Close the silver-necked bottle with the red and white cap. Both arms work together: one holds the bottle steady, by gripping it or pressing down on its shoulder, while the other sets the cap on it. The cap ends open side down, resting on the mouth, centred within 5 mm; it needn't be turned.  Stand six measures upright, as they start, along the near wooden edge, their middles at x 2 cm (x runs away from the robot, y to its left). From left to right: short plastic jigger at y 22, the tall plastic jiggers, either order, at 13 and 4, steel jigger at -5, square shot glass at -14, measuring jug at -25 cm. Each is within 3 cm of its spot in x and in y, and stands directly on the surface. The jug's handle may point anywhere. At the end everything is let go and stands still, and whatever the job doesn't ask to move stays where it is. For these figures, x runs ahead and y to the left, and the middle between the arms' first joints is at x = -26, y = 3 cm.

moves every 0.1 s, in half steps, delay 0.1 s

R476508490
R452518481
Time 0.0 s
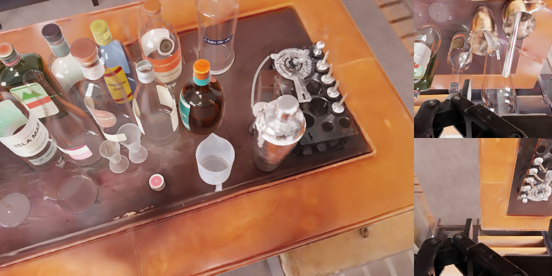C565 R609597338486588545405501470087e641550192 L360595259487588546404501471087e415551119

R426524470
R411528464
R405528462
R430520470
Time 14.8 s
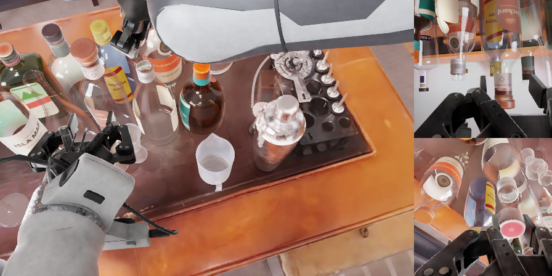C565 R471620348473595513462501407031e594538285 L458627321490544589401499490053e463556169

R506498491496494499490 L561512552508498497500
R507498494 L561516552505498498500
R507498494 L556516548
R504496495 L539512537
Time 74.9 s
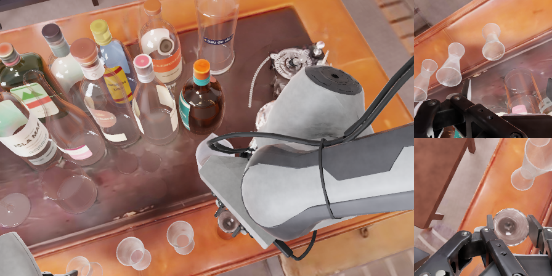C565 R509670287468590471434501575043e600529266 L441645265505596529402500519087e417535141

R501496498
R502496501
R504496501
R506496502
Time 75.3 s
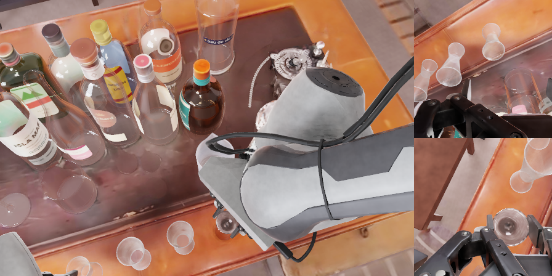C565 R508670286468590471433500575043e600529266 L441645265505596529402500519087e417535141

R506496502
R506496502
R506498502
R504498500
R505498498
R503498497
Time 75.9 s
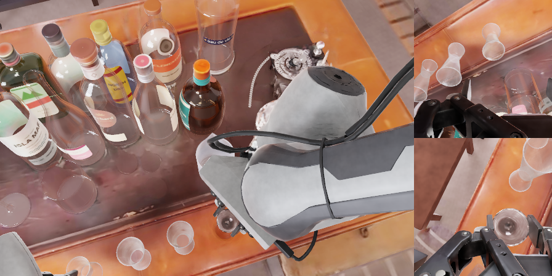C565 R509669287467590471434500575043e601528265 L441645265505596529402500519087e417535141

hold
hold
hold
hold
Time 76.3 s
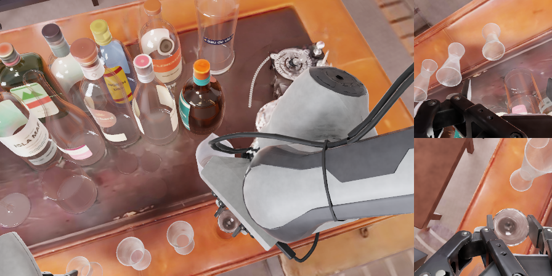C565 R509669287467590472434500575043e601528265 L441645265505596529402500519087e417535141

hold
R498508499
R498516499
R498516499
R498516499
R496514500498500499523
R493514501500500500523
R493512501500500500523
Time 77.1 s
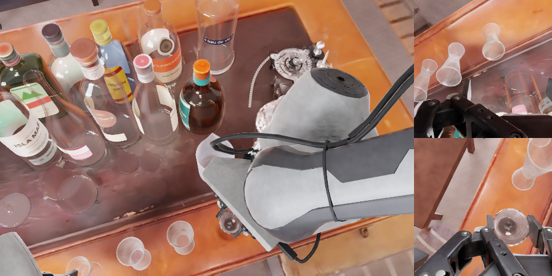C565 R510670286468590471434500575046e601528265 L441645265505596529402500519087e417535141

R493512501500500500516
R493512501500500500507
R492510503
R492506503
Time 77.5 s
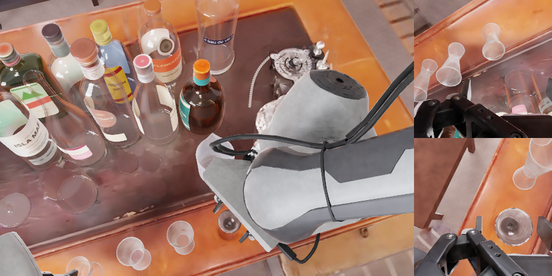C565 R510671286468590471434500575066e600529266 L441645265505596529402500519087e417535141

R492502503
R495498502
hold
hold
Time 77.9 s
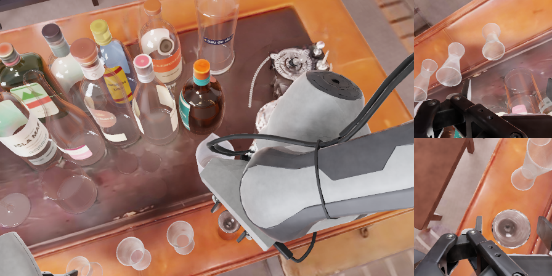C565 R509671286468590471434500575066e600529267 L441645265505596529402500519087e417535141

hold
R508478507503496497500
R514456514504496495500
R513442531512490486500
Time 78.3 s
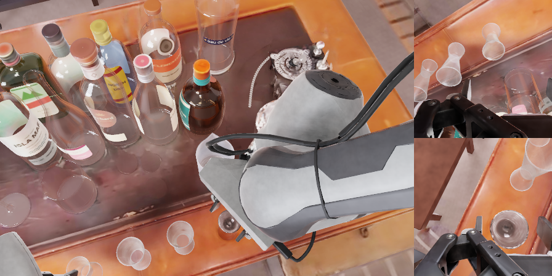C565 R508671287468590472433499574066e600529266 L441645265505596529402500519087e417535141

R515434543520486476500
R513440548527484470500
R509452549530484467500
R505464547531484465506
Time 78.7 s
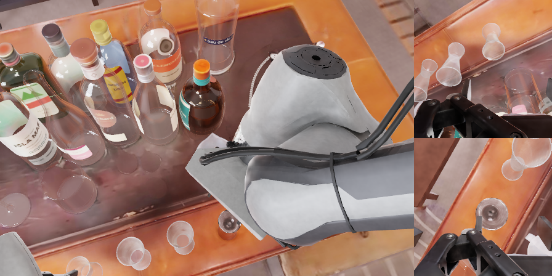C565 R508664294479596480426498567066e602528264 L441645265505596529402500519087e417535141

R503474546531484465506
R499480547532486468509
R495488550534486468500
R492494553534484468509
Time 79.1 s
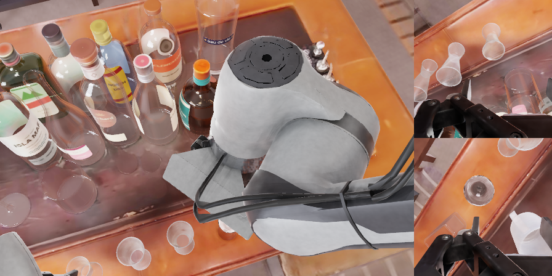C565 R508659301494600496419498558074e602528264 L441645265505596529402500519087e417535141

R490496556535484471505
R487500564535486473510
R487502566534488475506
R488504558528492479505
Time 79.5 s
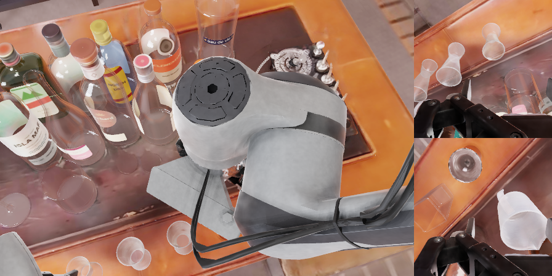C565 R506658308506599514413498549085e598530267 L441645265505596529402500519087e417535141

R491510548519496486500
R495514539513500490500
R501514535507502492500
R503512531507502492500
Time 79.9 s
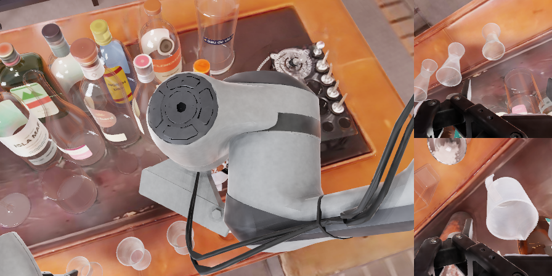C565 R504660314511597523411499545087e594532270 L441645265505596529402500519087e417535141

R502510527507504494500
R503510525507504494500
R503510525507504494500
R502508522507502494500
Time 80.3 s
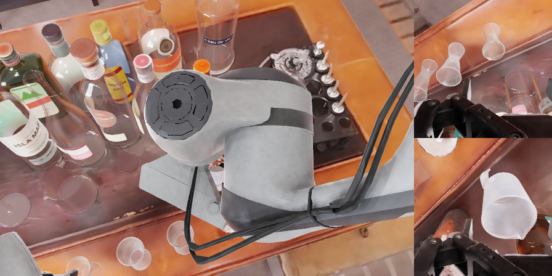C565 R503662317511596524410500545087e592534273 L441645265505596529402500519087e417535141

R503504519506502496500
R503500514506504496500
R504498510506504496500
R505496509506504496500
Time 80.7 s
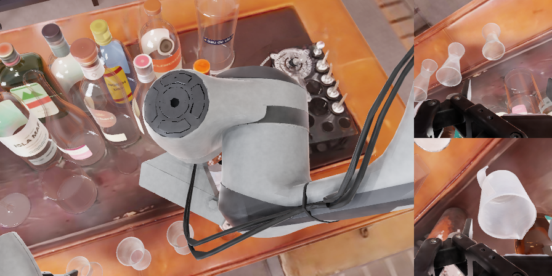C565 R503663319512596524410500544087e591535274 L441645265505596529402500519087e417535141

R505496509506504496500
R507498509506504496500
R506498507
R505498504
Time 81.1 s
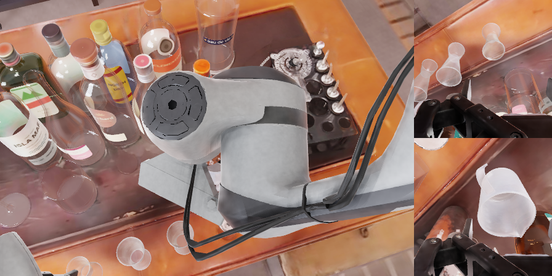C565 R503663319513596526411500545087e591535274 L441645265505596529402500519087e417535141

hold
hold
hold
hold
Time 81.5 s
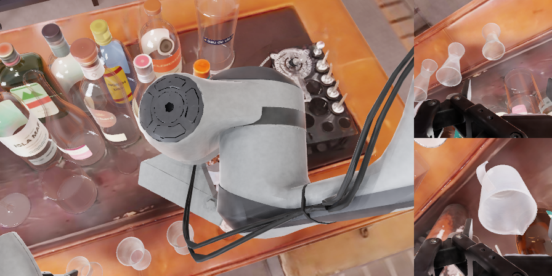C565 R504663320514595527411500546087e590535274 L441645265505596529402500519087e417535141

R501520503
R504540506
R505552509
R503558510
R499550508
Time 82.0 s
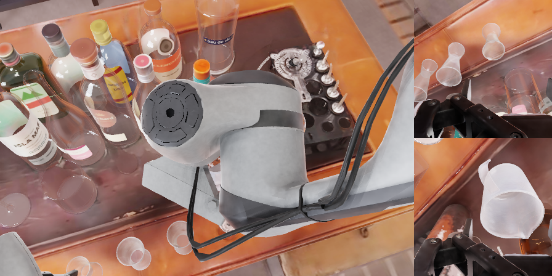C565 R505667321516595527411502546087e589536275 L441645265505596529402500519087e417535141

R495540507
R492524503498498506500
R491510501498498506500
R490502498498498506500
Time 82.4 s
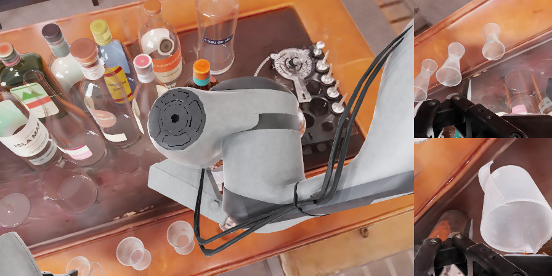C565 R506673322516595527411502546087e586538278 L441645265505596529402500519087e417535141

R490500498
R490500498498498506460
R493500497498498506460
R494502498499498504460
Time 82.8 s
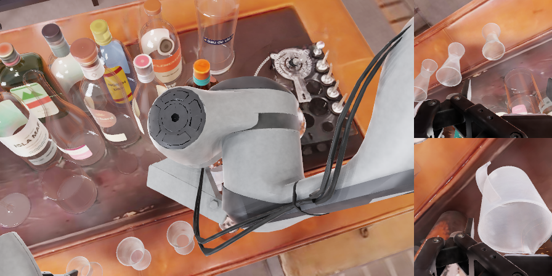C565 R505673322515595527411501546080e586538278 L441645265505596529402500519087e417535141

R499502497499498502460
R503502497499500502460
R503502497499500502460
R503502497
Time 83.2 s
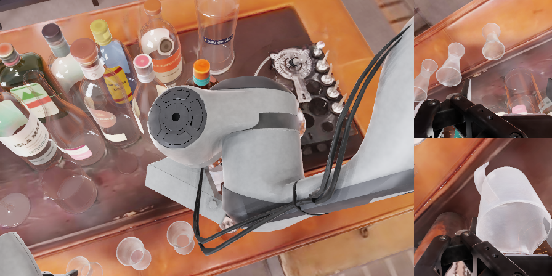C565 R505673322514595526411500546075e586538278 L441645265505596529402500519087e417535141

R503502497
R503502497
R503502497
R504476495
R507448494
R519408475
R533372455
R560354431
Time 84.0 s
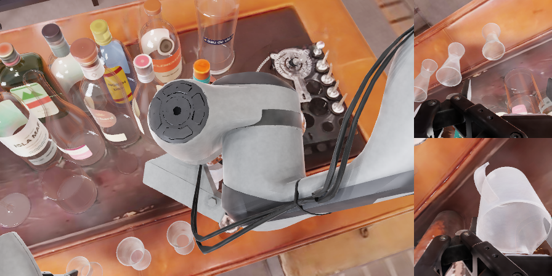C565 R503669322512596526411499546075e589536275 L441645265505596529402500519087e417535141

R561384440
R578390430500498494490
R596402422500500494490
R614402410500500494490
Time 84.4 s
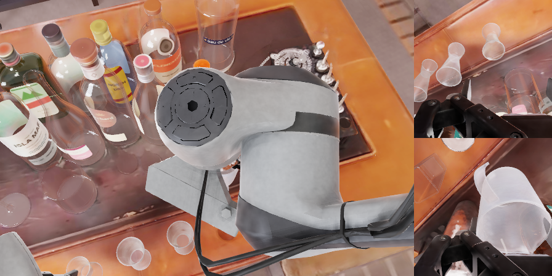C565 R508652313511596526411498546075e599529264 L441645265505596529402500519087e417535141

R595422430500500494490
R600438445
R603454457
R610462462
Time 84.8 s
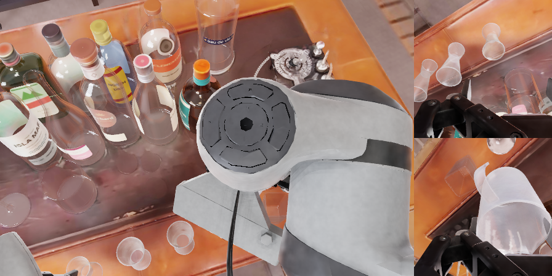C565 R521642303512596526411499546075e613524250 L441645265505596529402500519087e417535141

R592470470
R595476482
R601484491
R611492497
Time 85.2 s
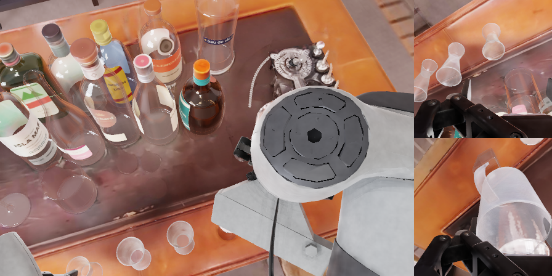C565 R531640301513596526411499546075e621524242 L441645265505596529402500519087e417535141

R590492497
R584506499
R581518502
R585532508
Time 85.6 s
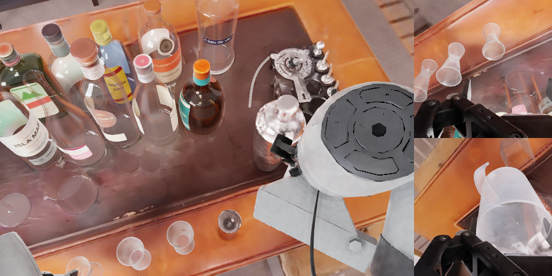C565 R545642303514595526411501546075e630525236 L441645265505596529402500519087e417535141

R571526507
R559538509
R548552509
R547568512
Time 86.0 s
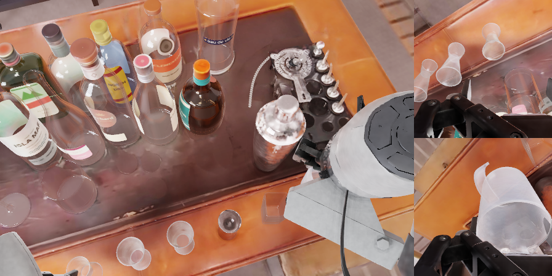C565 R553648304513596525411500546075e632525234 L441645265505596529402500519087e417535141

R538558513
R526562510
R513560510
R505560509
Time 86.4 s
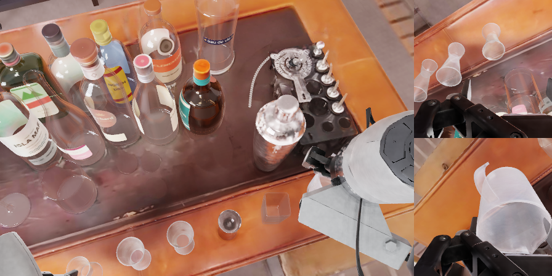C565 R558657305512596525411499545075e630525235 L441645265505596529402500519087e417535141

R502556505
R500546504
R500538504
R500530506
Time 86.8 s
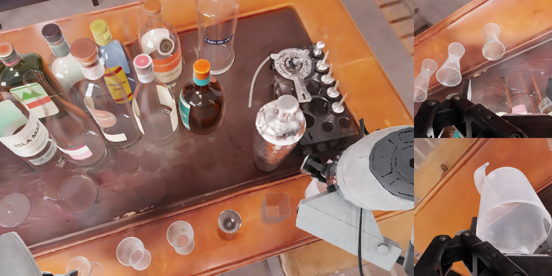C565 R559665305512596525411500545075e624524240 L441645265505596529402500519087e417535141

R500526506
R500522506
R498522506
R498520506
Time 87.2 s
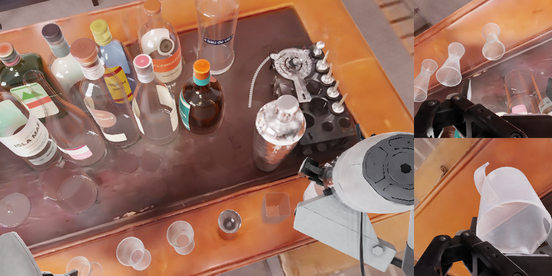C565 R559669305512596525411500545075e620524243 L441645265505596529402500519087e417535141

R498520506
R498514506
R497508507
R497502507
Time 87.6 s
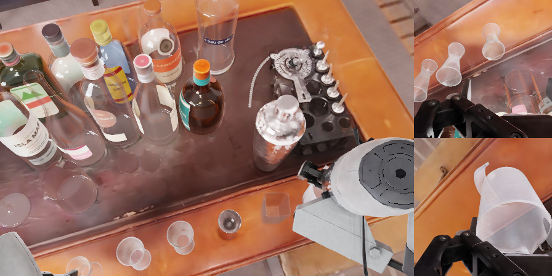C565 R559672305513596525411500545075e618524246 L441645265505596529402500519087e417535141

R494498509
R494498509
R494498509
R497498507
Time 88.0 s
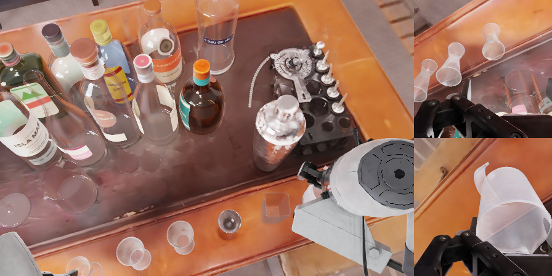C565 R559672305513596526411500545075e617524246 L441645265505596529402500519087e417535141

R500498506
R500500504
hold
hold
